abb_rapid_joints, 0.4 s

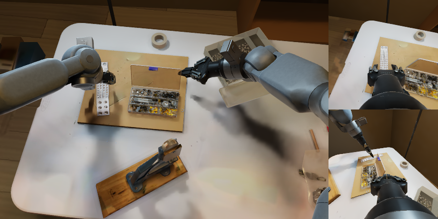R joints -147 -66 69 56 95 13 -40, 659 -46 80, 24 75 -62, 95 -30 0, 3. L joints 150 52 -96 -79 -146 24 -50, 626 230 41, 34 6 -94, 16 -99 0, 66. Camera 121 -19 925, 43 2 -90, 5 -100 0
T_ROB_R: MoveAbsJ [-146.9,-66.0,68.5,55.7,95.3,12.9,-39.9], vmax, fine, tool0;
T_ROB_R: g_MoveTo 3.3;
T_ROB_L: MoveAbsJ [149.7,51.6,-96.2,-79.4,-146.1,23.8,-50.3], vmax, fine, tool0;
T_ROB_L: g_MoveTo 65.6;

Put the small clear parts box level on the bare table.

T_ROB_R: MoveAbsJ [-140.6,-66.5,66.0,61.9,92.5,8.4,-39.8], vmax, fine, tool0;
T_ROB_R: g_MoveTo 2.5;
T_ROB_L: g_MoveTo 64.4;
